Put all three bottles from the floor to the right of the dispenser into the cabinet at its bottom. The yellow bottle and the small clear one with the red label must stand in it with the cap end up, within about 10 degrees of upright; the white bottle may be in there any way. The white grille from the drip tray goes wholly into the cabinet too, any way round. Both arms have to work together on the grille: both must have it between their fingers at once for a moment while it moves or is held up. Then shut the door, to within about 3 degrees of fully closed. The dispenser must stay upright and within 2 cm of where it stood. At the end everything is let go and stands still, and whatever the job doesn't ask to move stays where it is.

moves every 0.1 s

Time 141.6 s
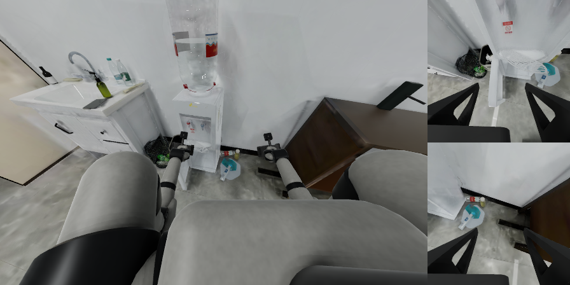C546 R591657386516565574597476500089e577605267 L451654388490563577598520496089e457605267

R488498488502498503500 L505501486505503500500 B500500499
R475499475502496507500 L512502473510505501500
R462502460503493510500 L516511453514508501500
R454507450502491512500 L520517442515509501500
R449506446503491513500 L523517437516510502500
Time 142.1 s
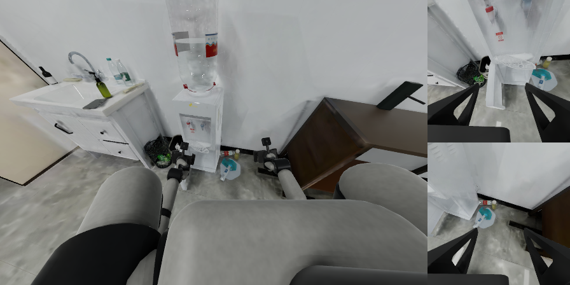C546 R576653372501560580599490507090e577609250 L456654372498543590597523491089e455609247

R451503448504491513500 L523513440517510502500e507503439
R451501450504491513500 L523510442517510502500e510500447
R450502449504491513500 L521510441516510501500
R449501449503490514495 L518509442517510500494
R449501449502489514495 L513512441516510499494
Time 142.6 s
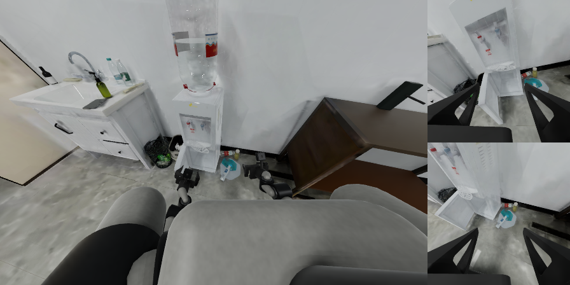C546 R555651351478550584598508520087e574610227 L467656348514514598594529483087e457609226

R449499451502488514492 L509512440514511495489
R447499452501487515495 L506509441513513492493
R447499453499484516491 L496508450508514487489
R447498455498482517494e526485488 L489507458503514484493
R450497461497480517491e534487502 L485503473498513483490
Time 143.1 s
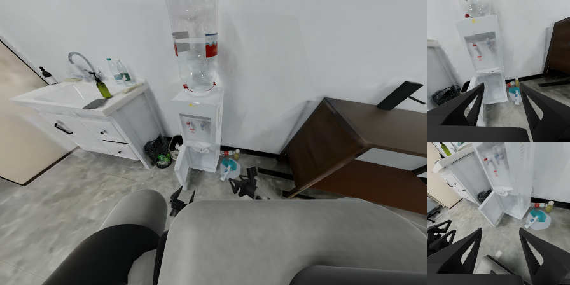C546 R526649327443537574582536545071e579604213 L466662318535491593593511466067e449605224

R453500464495478516494 L480500485495513482494
R461500474494478514491 L476498494493512483491
R464499478494478513495e523497527 L473499498492511484495
R468500483493477512489e522499536 L474499499490511483490
R472501486492476511492 L476500498489511483492
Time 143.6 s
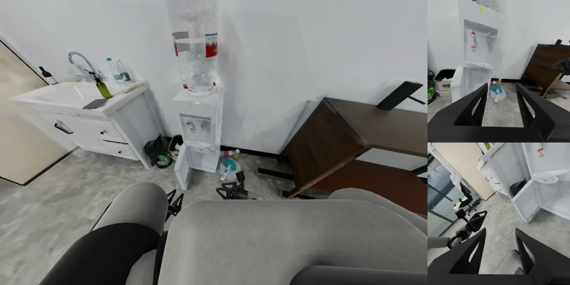C546 R507648315412524542547559566054e589602223 L454662315549491587583474451051e435597231

R473499489492477511487 L477499498490510483488
R472498488492478512492 L477499498490510482493
R474497490493481511490 L478498499491509485491
R477497493494483509495 L480497499493507487495
R483497496496488507495 L486498500495505491495
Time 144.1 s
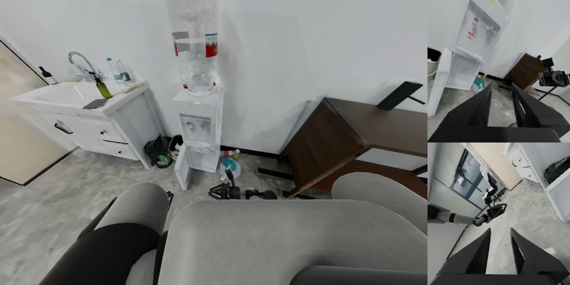C546 R495648310401510507513572568037e589604238 L445662314559491580563444447036e428591232

R488498497497491505500 L489498501497504494500
R494500497498495502500 L494498501499502498500
R497501497 L495498502
R498501498 L498498502
R498501497 L498498502
R498501497 L498498502
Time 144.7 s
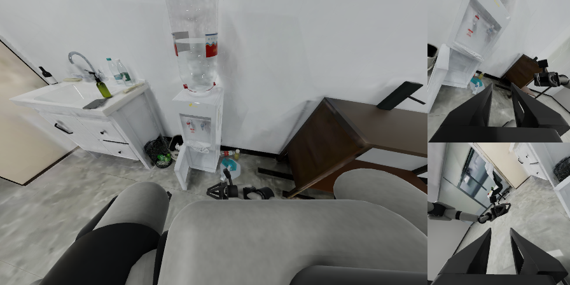C546 R493648310400507502507574567036e587605242 L443663314561490579560440447034e427591233

R499501498 L498498502
R499500499 L498498502
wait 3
B505498500
B509497500
B514495501
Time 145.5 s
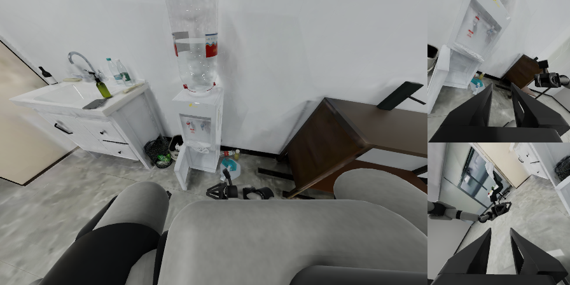C546 R492648310400507501506574567036e587605242 L442662315561490579560440447034e427591234

B517494501
B518493501
B518492501
B517492501
B517492501
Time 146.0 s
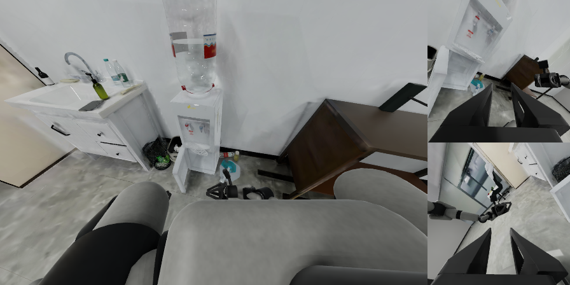C546 R491648310400507501506574567036e586605243 L441662315560490579560440447034e425591234

B517492501
B518493501
B518493501
B518493501
B518493501
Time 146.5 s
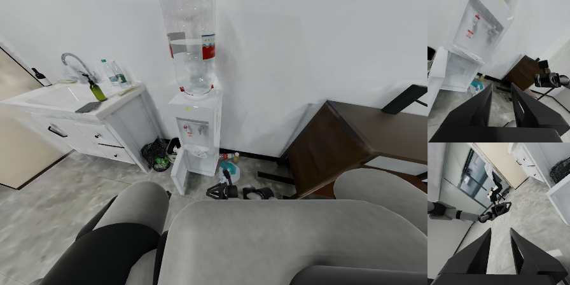C546 R490646309400507501506574567036e585603242 L440660314560490579560440447034e425588233

B518492501
B518492501
B518492501
B517492501
B517493501
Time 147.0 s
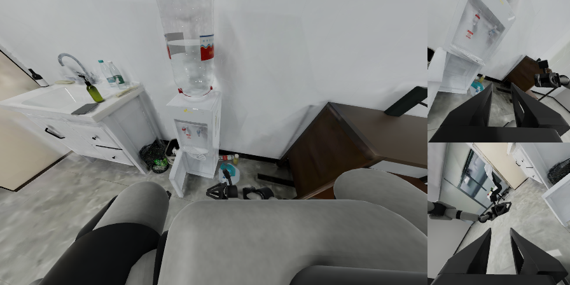C546 R488647310400507500506574567036e583604244 L438661315560490579560440447034e423589234

B517493501
B518493502
B518492502
B518492501
B518492501
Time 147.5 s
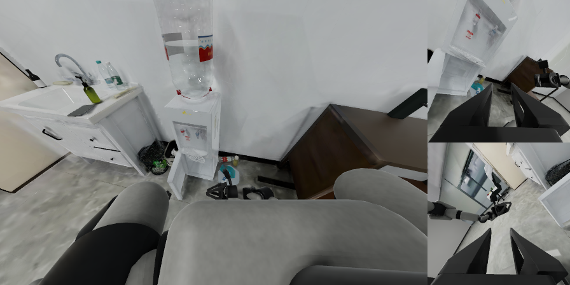C546 R490647310400507501506574567036e585604243 L440661315560490579560440447034e424590234

B518493501
B518493501
B517493501
B517492501
B517492501
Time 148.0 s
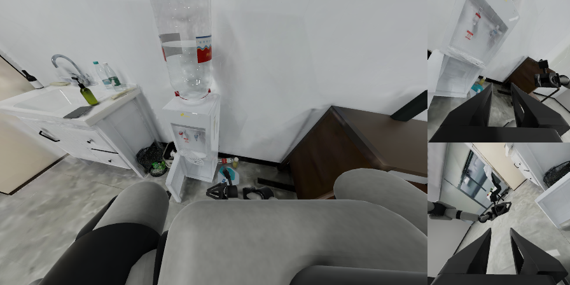C546 R488646310400507500505574567036e583603244 L438660315560490580561440447034e423589234

B518492501
B518492502
B518493502
B518493501
B518493501
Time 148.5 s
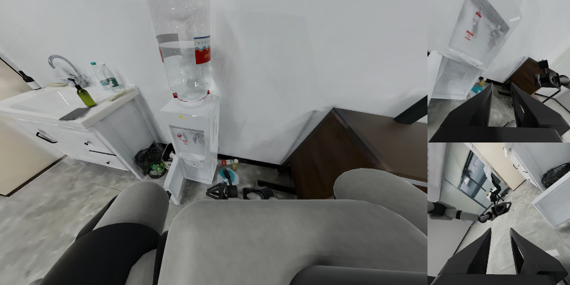C546 R490650309400507500506574567036e585607242 L440664314560490579560440447034e425593233

B517492501
B517492501
B517492501
B518493501
B518493501
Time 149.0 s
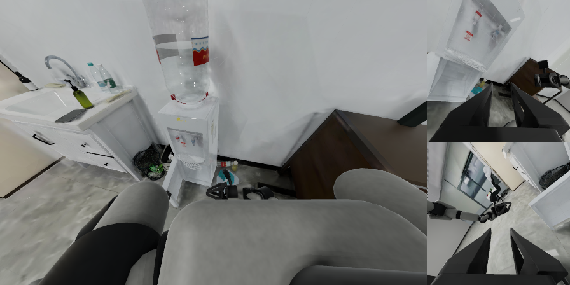C546 R489646307400507502507574567036e584603239 L439661312561490579560440446034e423589232

B518493501
B518492502
B518492502
B518492501
B518492501
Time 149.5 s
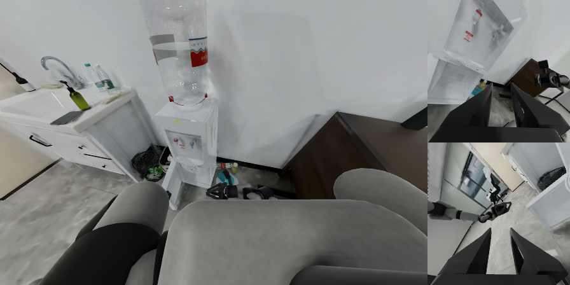C546 R490647310400507500505574567036e586604244 L440661315559490580561440447034e425590234

B517493501
B517493501
B517493501
B518492501
B518492501
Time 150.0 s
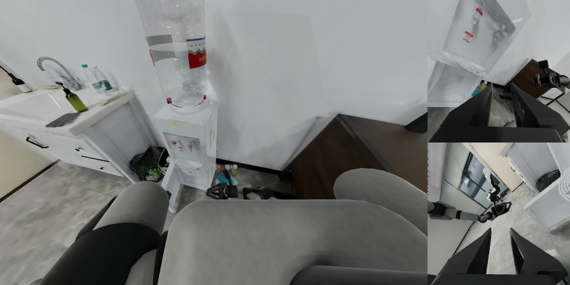C547 R492649309400507500505574567036e587606243 L441663314560490580561440447034e427591233

B518492501
B518492501
B518493501
B518493501
B517493502
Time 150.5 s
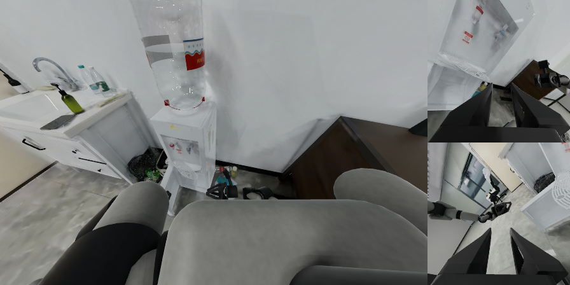C546 R490646308400507500506574567036e585603241 L440661313560490579560440447034e425589232

B517492502
B517492501
B518492501
B518493501
B518493501
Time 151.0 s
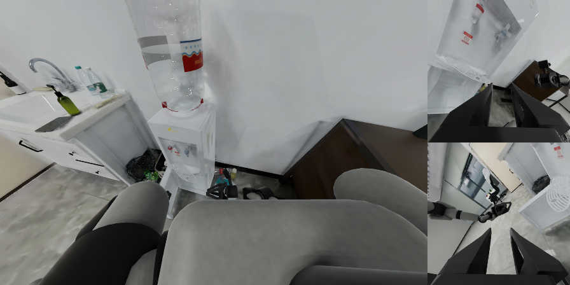C546 R492646308400507501506574567036e587603241 L442660314561490579560440447034e426589233

B518493501
B517492501
B517492502
B517492502
B518492501
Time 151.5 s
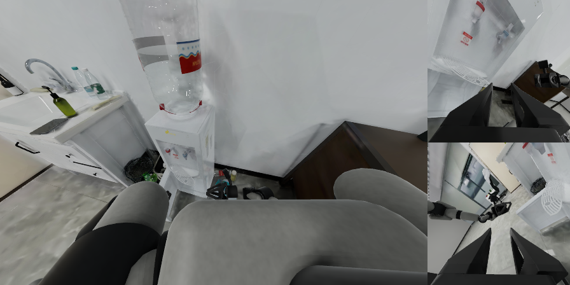C546 R490647309400507500505574567036e585604243 L439661314560490580561440447034e425590233

B518493501
B518493501
B518493501
B518492501
B518492502
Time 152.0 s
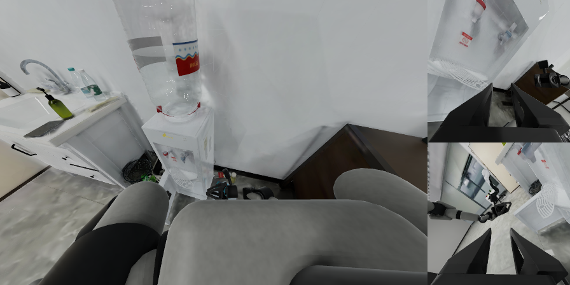C546 R491645310400507500506574567036e587602244 L441659315560490580560440447034e426588234

B518492501
B517492501
B517493501
B517493501
B518493501
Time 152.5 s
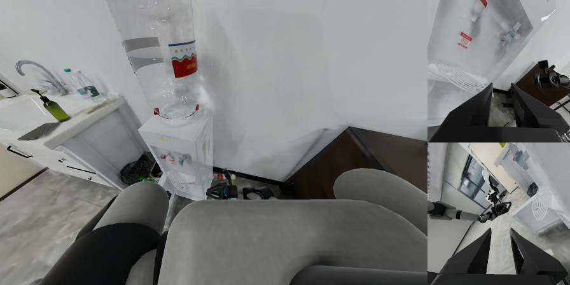C545 R492646311400507500506574567036e587603245 L442660316560490580561440447034e427589235

B513494501
B509496501
hold
hold
hold
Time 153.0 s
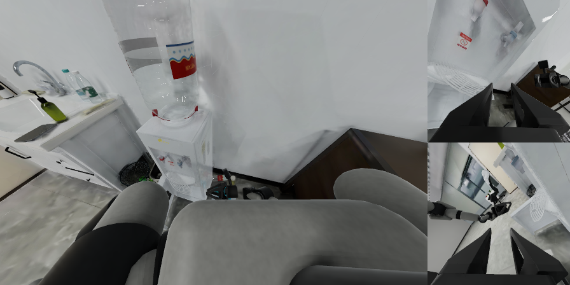C545 R488646308400507501506574567036e584603242 L438660313560490579560440447034e423589232

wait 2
R500507500e500507499 L500507500e500507500
R500514499e500514499 L500514500e500514500
R500520499e500520499 L500520499e500520500
R500522500e500522500 L500522500e500522500
R500523500e500522500 L501522500e500523500
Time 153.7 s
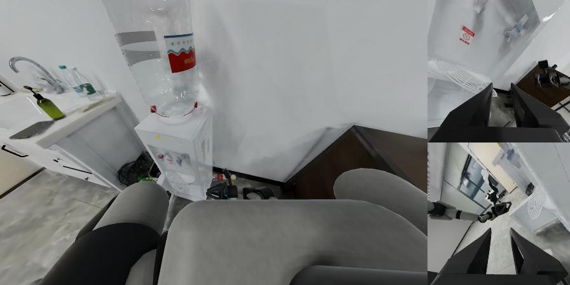C546 R493647307400507499505574567036e589604241 L442661311559490580561441448034e428590230

R500523500e500522500 L501522499e500523500
R500522500e500522500 L500523499e500522500
R500522500e500522500 L500523499e500523500
R500522500e500523500 L500523499e500523500
R500516500e500517500 L500517500e500517500
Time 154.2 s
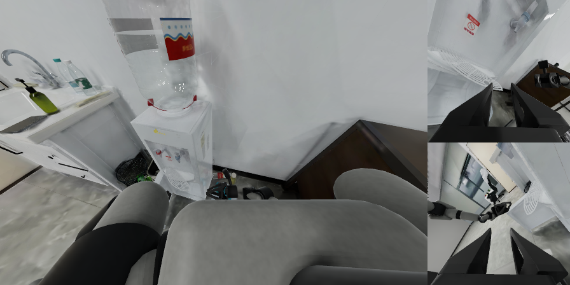C546 R488641308400507500505574567036e584598242 L438655313560490580561441447034e424583231

R500510500e500511500 L500511500e500511500
R500505500e500506500 L500507499e500506500
R500505500e500506500 L500504500e499505500
R500505500e501506500 L501504501e498505500
R500505501e501507500 L501504500e498505499
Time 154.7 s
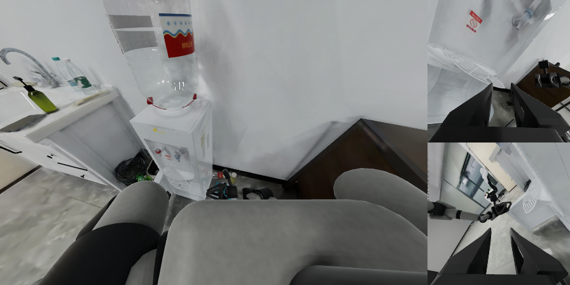C545 R491645308400508500505574567036e587602243 L441660313559490580561441448034e427588233

R500505501e502507500 L501504500e497505499
R500505501e501507500 L500505500e498506500
R501504501e501505499 L499507499e500505500
R501504500e501505499 L499507499e499505499
R500504501e502506500 L501507499e499505499
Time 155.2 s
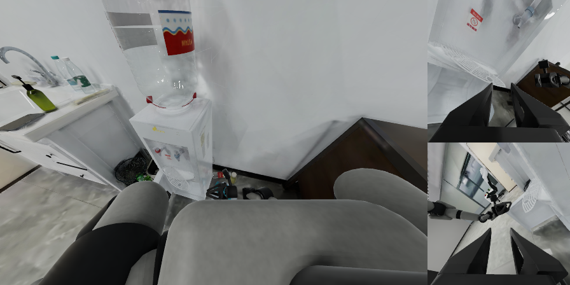C546 R493649312400507500506574567036e588606246 L443664318560490579561441447034e429592237

R501505501e502507500 L501505500e498505499
R501506501e501507500 L501506500e498505499
R500503501e501505500 L500506500e499505500
R500504501e501505500 L500506499e499504499
R500504501e502506500 L500506499e499505499
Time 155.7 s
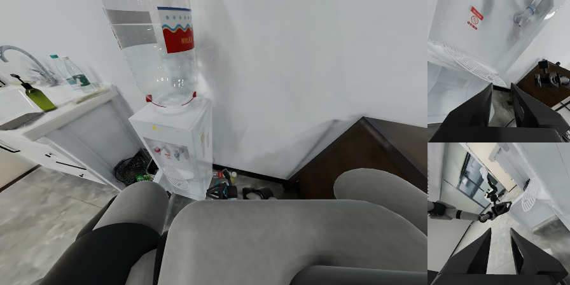C546 R493649312400507500506574567036e588606246 L443664318560490579561441447034e429592237

R500505500e502506500 L500505500e498505499
R501506500e501506499 L501506500e498505500
R500503501e501504499 L500505499e499504500
Re501503500 L500504498e499502499
Re502503500 L500504499e499502499
Re502502499 L501504499e499502499
Re502502499 L500503499e499502499
L500503499
L500502500
L500502500
hold
L501502500
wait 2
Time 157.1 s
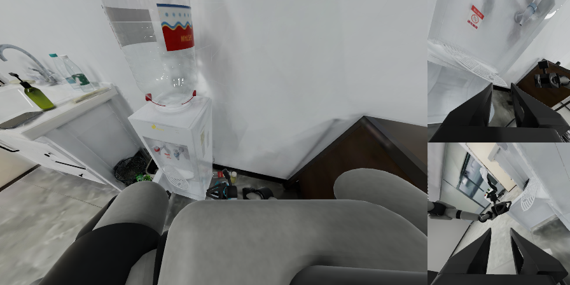C546 R496649309400507499505574567036e592606244 L446663315559490580561441447034e432592233

L499503501497500496500
L497504503494499492500
L495504505491499488500
L494503507489499486500
L495503508489499486500
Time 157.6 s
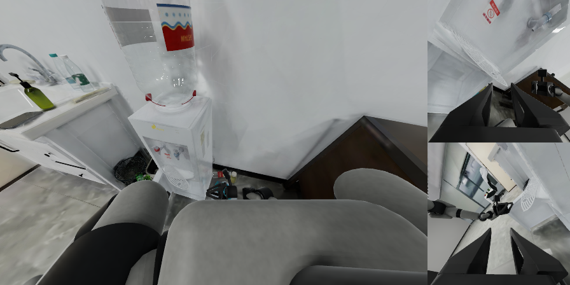C546 R496649309400507499505574567036e592606244 L444666316556492583550424459034e431591235

L495503508489499486500
L496504507489499486500
L494504507489499486500
L494505508488499486500
L494505508488499486500
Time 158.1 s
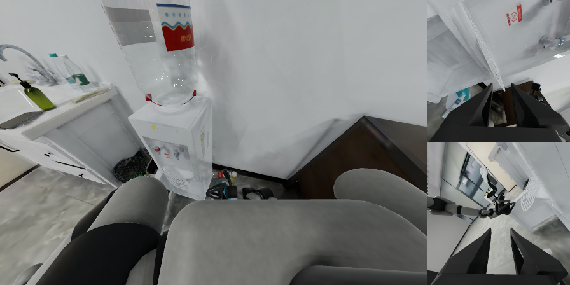C546 R496649310400507499505574567036e592606244 L443668319553495585527407477034e429589238

L495504510489499486500
L495505511489499486500
L497505514488498486500
L501505517488498486500
L505502520493499491500
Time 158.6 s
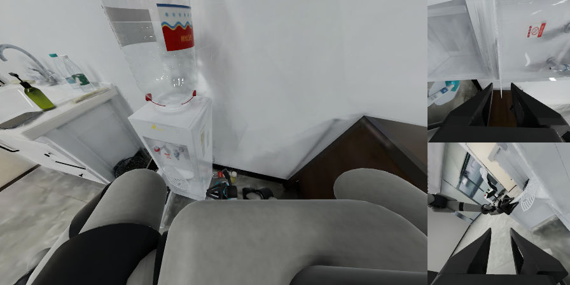C546 R496649310400507499505574567036e592606244 L441670324551500586505400498034e429589244

L507500520498499496500
L509500517
L507502512
L506502509499500499500
L505501508
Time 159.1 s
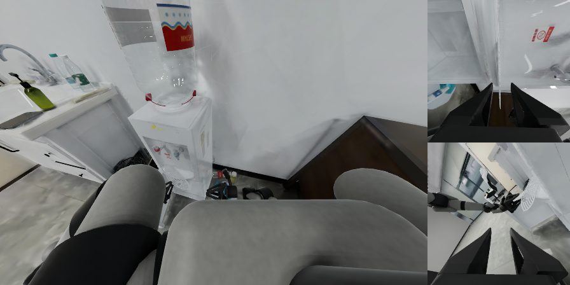C546 R496649310400507499505574567036e592606244 L444670331550500587502400499034e431591248

L505501508499500499500
L505502507
L505502507
L504502506
L503501503500501499466
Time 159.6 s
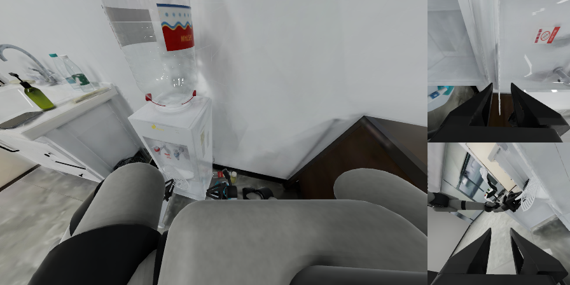C546 R496649310400507499505574567036e592606244 L445670334550500587501400500027e432591250

L502502501500501499466
L501501500500500499480
hold
hold
hold
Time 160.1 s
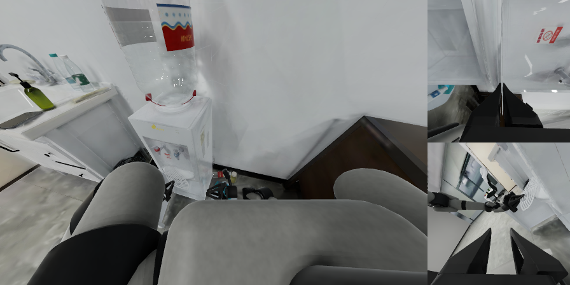C546 R496649310400507499505574567036e592606244 L445670334550501587500400501002e432592250

hold
hold
hold
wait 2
L498497491
L497493483
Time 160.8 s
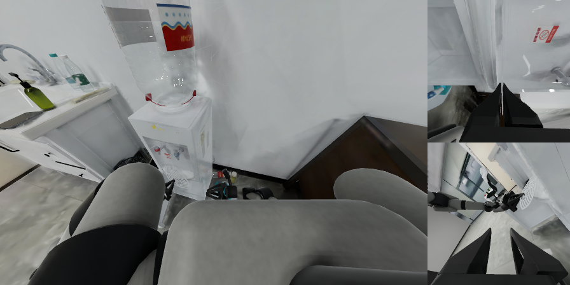C546 R496649310400507499505574567036e592606244 L446668334550499587499400499002e432591249

L500490471501497501498
L506491462502494500498
L520492463505490497498
L527493467508486495498
L530493475508487494498e514514463
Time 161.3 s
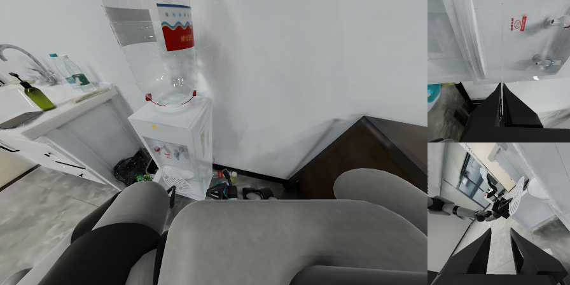C546 R496649310400507499505574567036e592606244 L454660321535486593495401487002e427586234

L525495480507488495498e518517466
L515498488505490498498
L511498492504494499498
L505498497502497500498
hold
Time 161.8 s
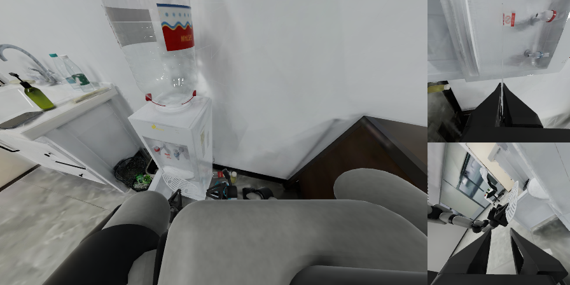C546 R496649310400507499505574567036e592606244 L461657316523478595493403479002e433590225

L500502499
L499503499
L499503499
L499503499
L499502500
hold
L499502500
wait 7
R499503501495502501500
R498506502490503501500
R497510503485504501500
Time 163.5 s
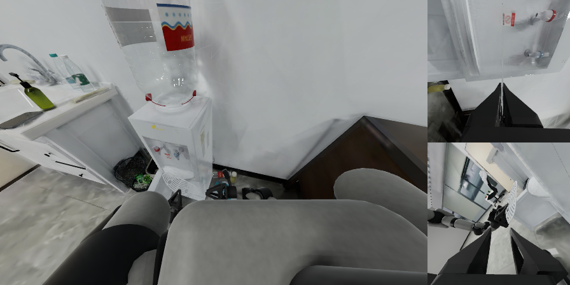C546 R495650310400506501505580560036e590607244 L461658316522478595493402479002e433590225

R497511506483505502500
R495510507482505502500
R494510506481505502500
R488510507481506502500
R482511508481506502500
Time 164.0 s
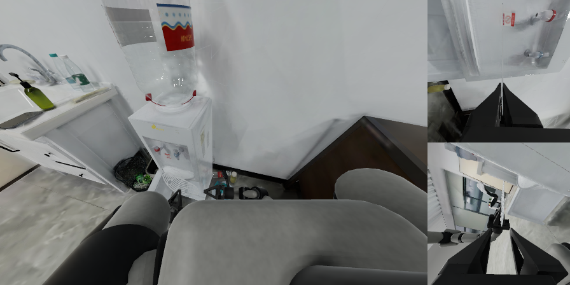C546 R493655313400506507508594534036e584609246 L461658316522478595493402479002e433590225

R477507505488503502500
R478503504495501502500
R481502502
R483503499
R487502501
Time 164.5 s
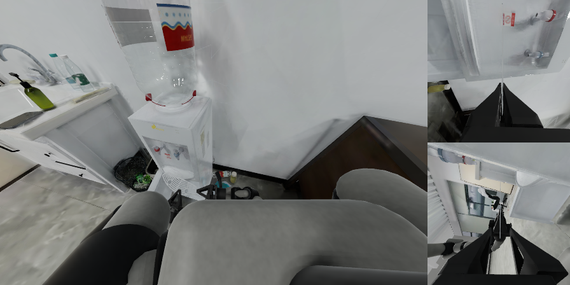C546 R484657313401504510506597522036e576612247 L461658316522478595493402479002e433590225

R490502501
R490502501500500500500
R491502501
R490502500
R490502501499500499500
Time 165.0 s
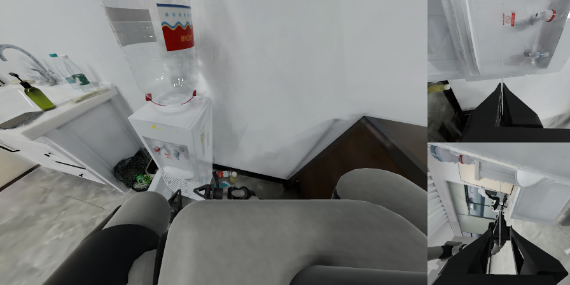C546 R479657314401504511506597521036e573612248 L461658316522478595493402479002e433590225

R493502500
R497501500500500500465
R498502498500499500465
R498502498500499500479
R498502498
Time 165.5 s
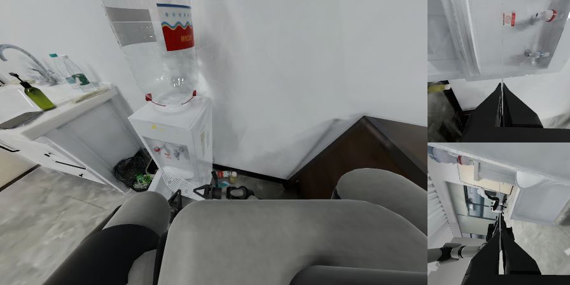C546 R479657315401504511507598521002e572612249 L461658316522478595494402479002e433590225

R498502498
R499502498
R499502498
R499502498
R499502498
R499502499
R499502499
hold
R496495499503499501499 L497495500504499500498
R493489499507498501499 L494488499508498500498
R490482499511496501499 L490480497511497501498
R488478500512496502499 L489477496513496501498
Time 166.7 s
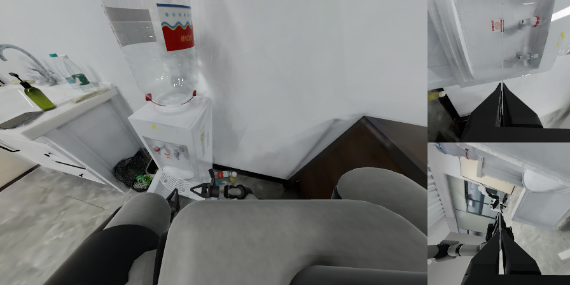C546 R475652315400503508505595532002e572612250 L457652315520468593496405469002e433590224

R488477499513496502499 L489476496513496500498
R488476500513496502499 L489476497513496501498
R494485500508497501534 L495486497508498500498
R499495500503499501534 L500496499e504504494
R502500501501500501525 Le504504495
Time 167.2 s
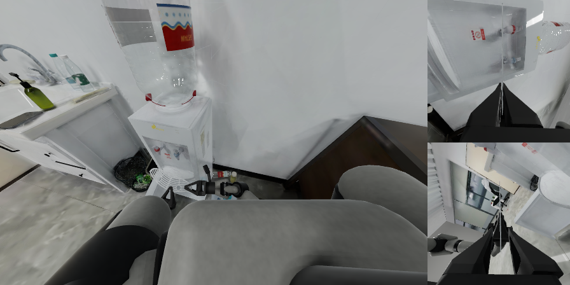C546 R470645314400500502501589545032e572612251 L453644314517456588499411455002e434590222

R503500502500501500505 L500502499
R503500503 L501503499
R503501502 L501502499
R503501503 L501502500
R502500502 L501502500
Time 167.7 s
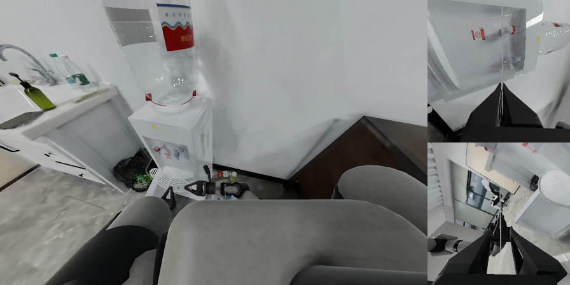C546 R470645314400500502501589545035e573612251 L453645314516456588499411455002e434591221

R501500502 L500502500
R501501502
R501502502
R501502501
hold
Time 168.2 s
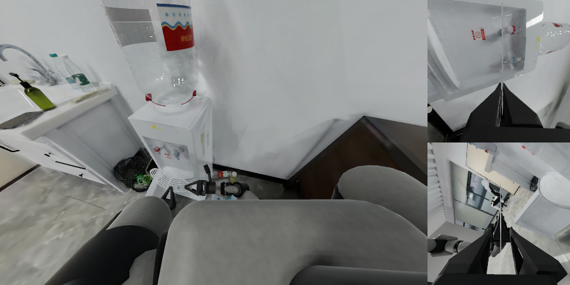C546 R471644314400500503501589545035e573612251 L453645314516456588499411455002e434591221

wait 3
R517501500500498500500
R533501499500496500500
R550497505500500500500
R556489512501505500500
R553479520502512501500
